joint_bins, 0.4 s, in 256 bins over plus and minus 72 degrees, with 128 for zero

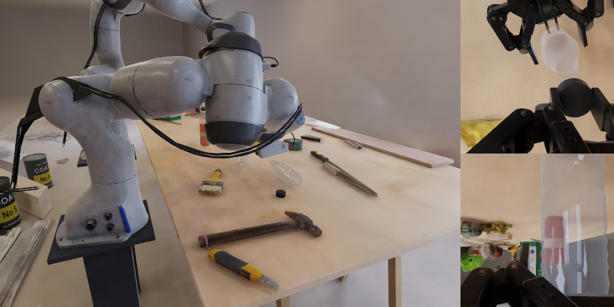R joints -56 79 70 -122 -19 147 -91, 503 7 104, -18 86 -48, -98 -21 0, 75. L joints -34 7 5 -115 0 123 -111, 504 22 250, 0 0 -100, -99 16 0, 33. Camera 33 -1018 450, 35 87 -34, 93 -37 0

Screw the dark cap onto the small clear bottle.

128 127 128 127 129 129 127 177 128 128 128 128 128 128 128 1
